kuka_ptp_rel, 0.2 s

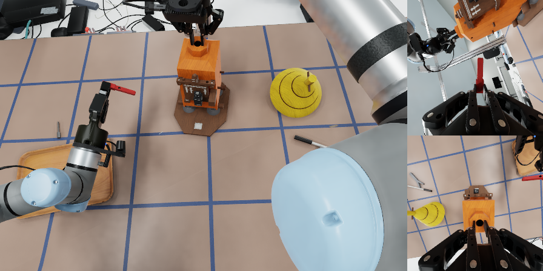R joints 110 -51 46 -87 -91 -150, 679 10 291, 1 -1 -100, 18 98 0, 25. L joints -74 -103 -138 -103 -60 -75, 587 263 230, 94 -24 23, 30 32 -90, 20. Camera 166 -19 798, 42 4 -91, -3 -100 -5

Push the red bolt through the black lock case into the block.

R: GRIP(24.4)
L: PTP_REL {A1 -2.16, A2 -0.53, A3 0.61, A4 -1.73, A5 -2.65, A6 -1.53}
L: GRIP(0.4)
